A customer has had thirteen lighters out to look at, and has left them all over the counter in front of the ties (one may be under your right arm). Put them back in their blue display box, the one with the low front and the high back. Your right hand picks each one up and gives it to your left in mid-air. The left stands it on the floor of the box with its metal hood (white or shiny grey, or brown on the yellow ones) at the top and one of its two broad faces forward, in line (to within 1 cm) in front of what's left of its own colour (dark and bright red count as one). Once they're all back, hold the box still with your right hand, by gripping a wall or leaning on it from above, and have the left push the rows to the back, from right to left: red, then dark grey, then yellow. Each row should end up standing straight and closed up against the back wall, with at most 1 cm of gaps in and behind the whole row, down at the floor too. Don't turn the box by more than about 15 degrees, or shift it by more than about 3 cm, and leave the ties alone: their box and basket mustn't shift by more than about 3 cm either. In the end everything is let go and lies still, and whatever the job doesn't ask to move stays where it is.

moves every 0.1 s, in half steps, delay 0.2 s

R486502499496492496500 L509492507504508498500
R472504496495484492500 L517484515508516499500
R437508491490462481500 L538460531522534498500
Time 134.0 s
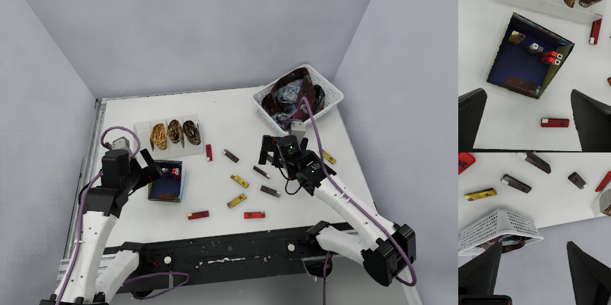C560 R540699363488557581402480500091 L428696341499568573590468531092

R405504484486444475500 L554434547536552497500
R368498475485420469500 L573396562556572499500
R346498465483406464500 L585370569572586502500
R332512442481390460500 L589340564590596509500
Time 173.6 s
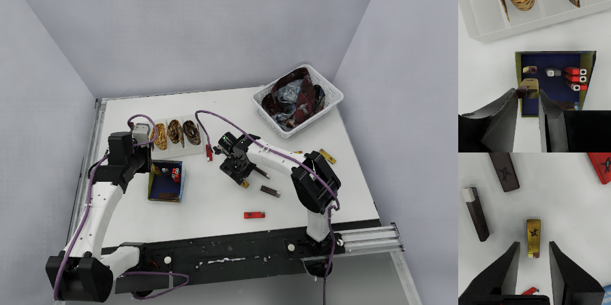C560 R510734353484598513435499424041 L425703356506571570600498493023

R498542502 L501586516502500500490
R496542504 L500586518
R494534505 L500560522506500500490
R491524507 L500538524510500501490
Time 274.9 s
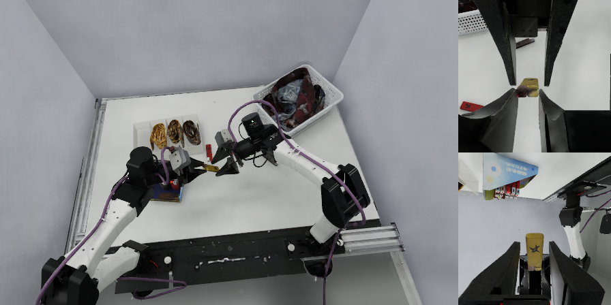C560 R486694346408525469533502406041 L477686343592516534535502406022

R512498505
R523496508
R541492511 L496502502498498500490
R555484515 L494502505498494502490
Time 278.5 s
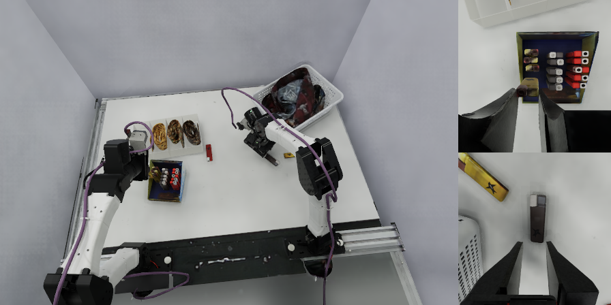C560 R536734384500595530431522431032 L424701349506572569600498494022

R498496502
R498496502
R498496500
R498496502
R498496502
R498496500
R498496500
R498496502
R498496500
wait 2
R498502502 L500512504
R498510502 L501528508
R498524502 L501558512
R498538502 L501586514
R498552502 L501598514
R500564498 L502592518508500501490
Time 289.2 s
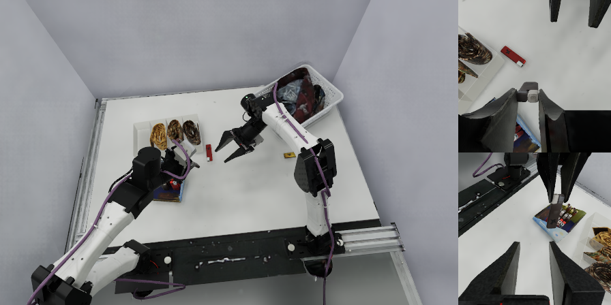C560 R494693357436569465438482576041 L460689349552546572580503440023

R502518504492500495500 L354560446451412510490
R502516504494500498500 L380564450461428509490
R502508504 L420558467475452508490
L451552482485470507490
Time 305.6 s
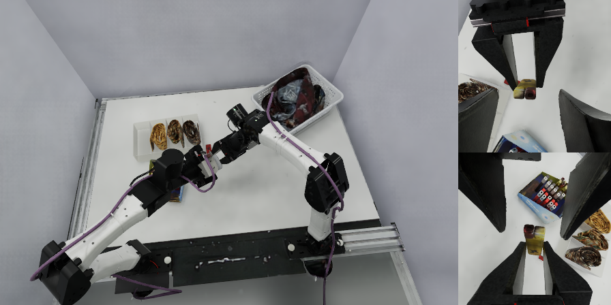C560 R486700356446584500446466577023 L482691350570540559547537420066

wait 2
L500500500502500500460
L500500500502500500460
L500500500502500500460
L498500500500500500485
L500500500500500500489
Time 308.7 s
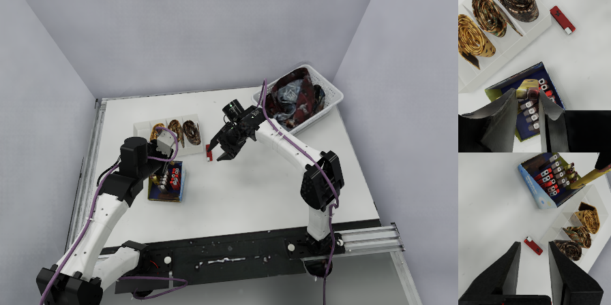C560 R485706367456588520425452546032 L438693354525560576593508463023

R467584632599456444500 L429542460475452490490
R472576622591462447500 L460542477484470495490
R482574597570476458500 L479534484490484499490
R492572576551484468500 L485526491492490499490
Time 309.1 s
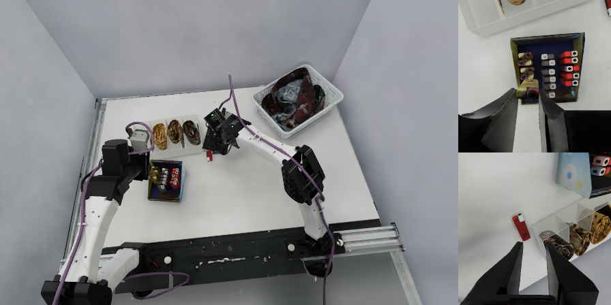C560 R478720381468581548408461504032 L426698348509569571599498489023

R502564552532494477500 L486508497498492502490
R509564533519498484500 L486504499498492502490
R510556521511500487500 L486504499498494502490
R511550511507502489500 L486504499498494502490
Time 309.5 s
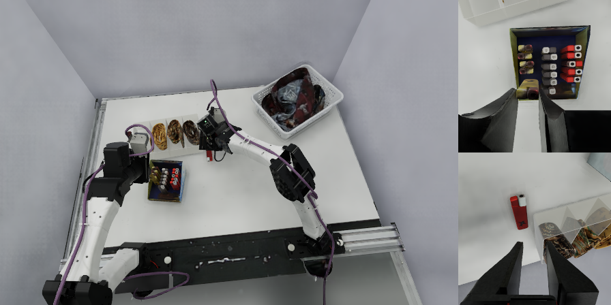C560 R476725389470573561405470491032 L426701347509571570599497491023

R509542509505502488500 L488504499498494502490
R509540509503502488500 L492504499
R512542505501502488500 L496504498
R512542505501502488500 L498504498
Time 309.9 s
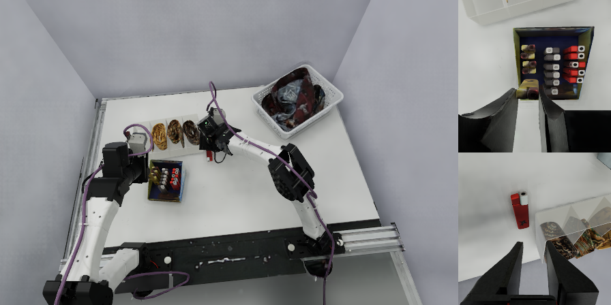C560 R476726390470572563405470490032 L424701347507571570600497493023

R510538503501502490500 L498504498
R508526501501502492500 L500504498
R504512498 L500504498
L500504498
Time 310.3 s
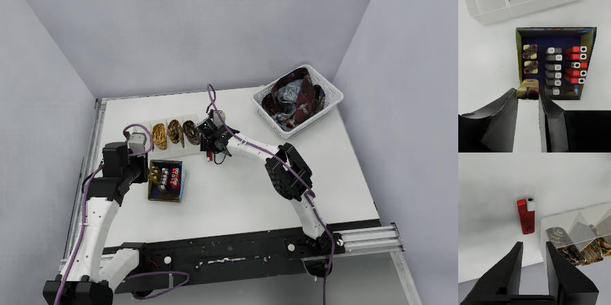C560 R477732390475574563404475490032 L424701347506571570600498494023

R498494500
R498496500
hold
hold
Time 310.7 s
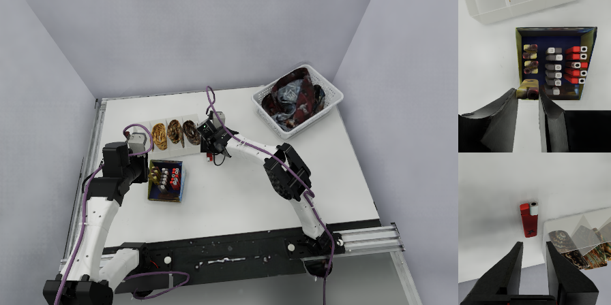C560 R477732390475573564403476490032 L424701347506572569600498494023

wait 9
R500504500 L500514504
R500510500 L500530506
R498524500 L501558510
R498536500 L500572518
R500550500 L500576522510500501490
R500562500 L502572526514500501490
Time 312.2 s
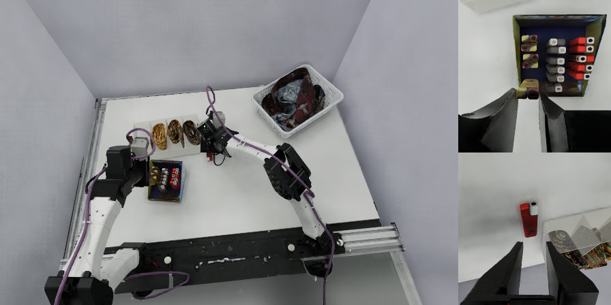C560 R477732390475573564404475490032 L424711345506576565600497494023

R500560498 L501546532516500501490
R500550500 L503524536518500501490
R498532500 L503502538520502502490
R498518502 L503494532518502500490
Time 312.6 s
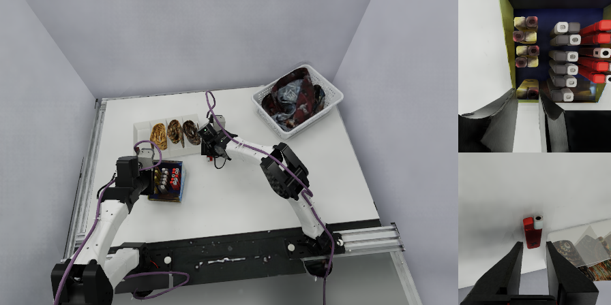C560 R477739390476574563403476491032 L424725344506577563600497494023

R498514502 L504488526514502499490
R500516500 L504488520512502501490
R500518498 L503488516510502501490
R502518498 L503490516508500501490
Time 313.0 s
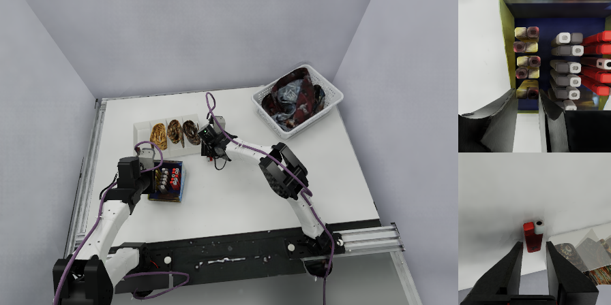C560 R477739390475573564404475490032 L424725346506574567600498494023

R502518498 L503490514508502501490
R502514498 L503490512508502501490
R502510498 L503492508
R502510496 L504494504
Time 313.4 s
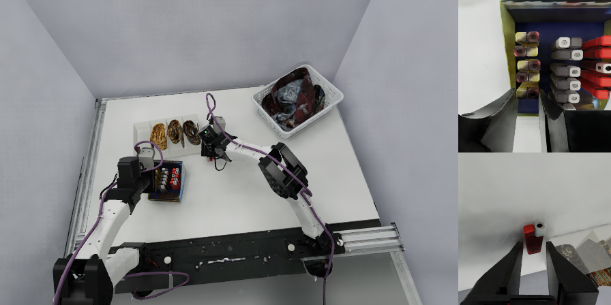C560 R477740391475572564404475490032 L424725348506573568600498494023

R504510496 L502496502
R504510496
R504510494
R504510494
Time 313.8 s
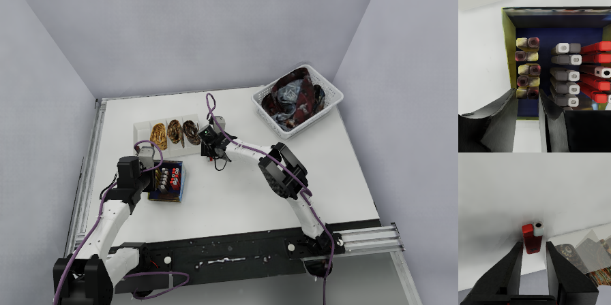C560 R476740391474572565404475490032 L424724348506572570600498494023

R504510494
R504510494
R504510494
R504510494496498498479 L500504498498500500514
R504510494498498498479 L500508498496500500508
R504508494498498500485 L500510498496500500506
R504508496496500500488 L500508498
R504508494496500498488 L500508498
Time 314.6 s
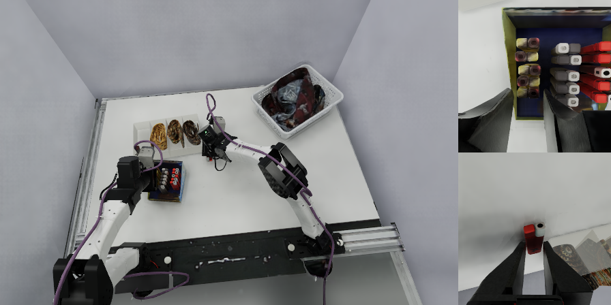C560 R476740391474572565404474490024 L424724348506572570600498494031

R507508493496500498488 L500508498
R506490495 L500492500502500500500
R504470494 L500474502510500501500
R505430486492504505490 L502448502520500500500
R506392478485508513490 L504426502530502501500
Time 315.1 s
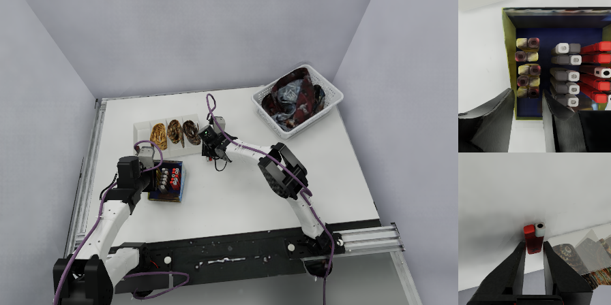C560 R476740391474571565404474490024 L424724348506571570600498494030

R508366456473520532490 L525424508528514502500
R504340446467530553490 L545436512522526506500
R497322438460546575490 L585440517517548513536
R502322430450556588490 L612426523523564518536
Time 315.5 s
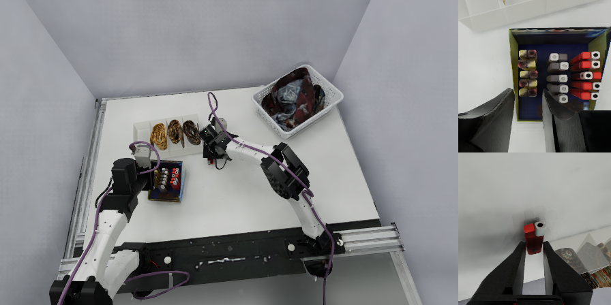C560 R478737384474580555405470499024 L426713349509560580599499489030

R509338420436566593490 L645402520530580523526
R511354411426568592490 L664390512536590523500
R511362411420568588490 L671386494542594522500
R511362413419566584490 L668388482545592520500
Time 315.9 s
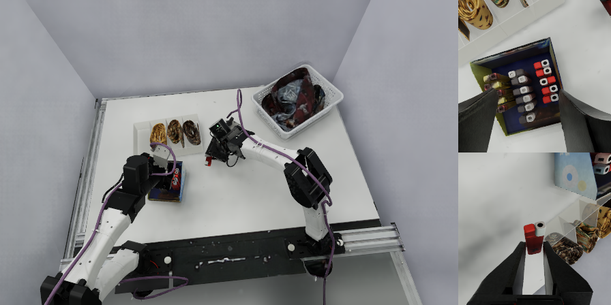C560 R482721371460582541425445537024 L446704351532554578589511455066

R510368427426558574490 L649400470543582516500
R513378439432552565490 L635406469539572511500
R505396460452538548490 L601434486532552507500
R502414476467528537490 L578460506524536504500
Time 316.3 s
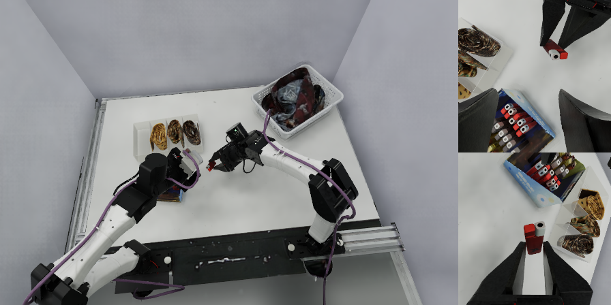C560 R486711358445580524459450576024 L470692346561545565560528425066

R497428490484516527490 L554486525516520501500
R498438498494510520490 L543498536512512499500
R498440504503506516490 L534490529512508495500
R499438508507504515490 L526480520511506493500
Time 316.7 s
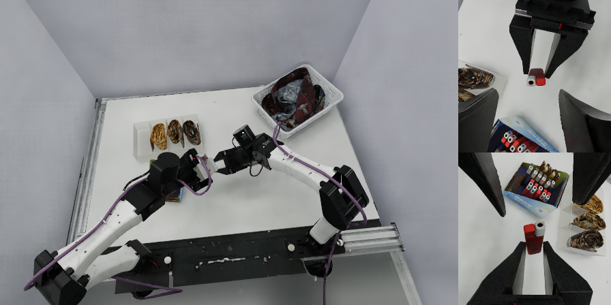C560 R487708353440578517473460588024 L478693347567545559549534420066

R499440508509504515490 L517476511510506495500
R499440508509502515490 L513482507506506497500
R499444508509502513490 L512486505504506496500
R498458506507500509490 L512488503504504496500
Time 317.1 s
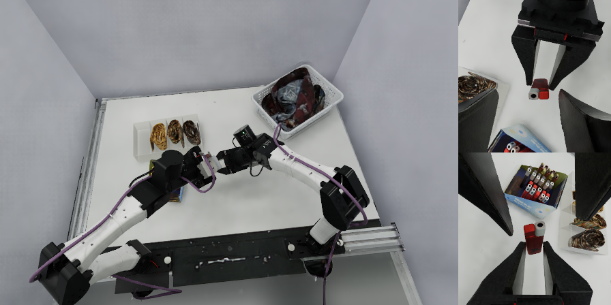C560 R487706354438577517475460588024 L480692349568542560549536420066

R494476505506500504490 L512488503504504496500
R494488505 L510488503
R493490507 L506492502
R494490505 L504494502
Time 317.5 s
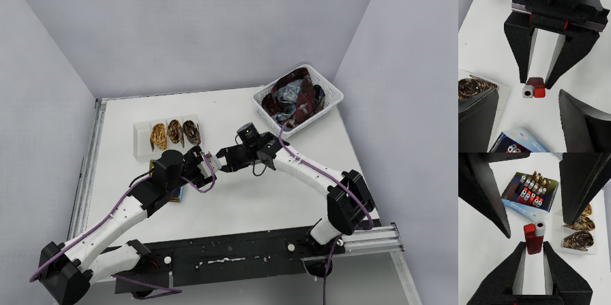C560 R487702354436575519477458588024 L481691350569540560548537420066

R494492505 L502492500
R496500504 L502492502
R498504502 L500494502
R498506500 L500494502
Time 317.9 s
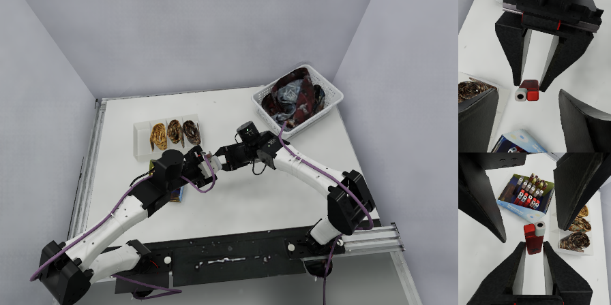C560 R487700354435573520477456587024 L481691350570540559547537420066

R498506500 L500494502
R500506500 L500496502
R500506502
R500506502
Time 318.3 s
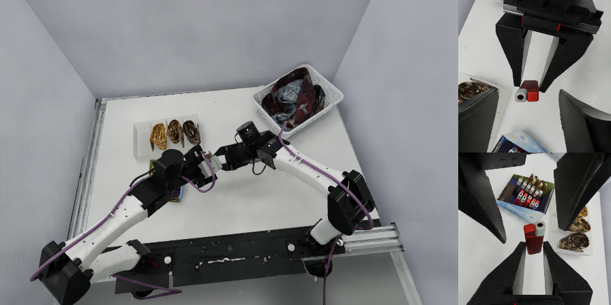C560 R487700354435573520477456587024 L482690350570539560547537420066

R500506502
R500506502
R500504502
hold
hold
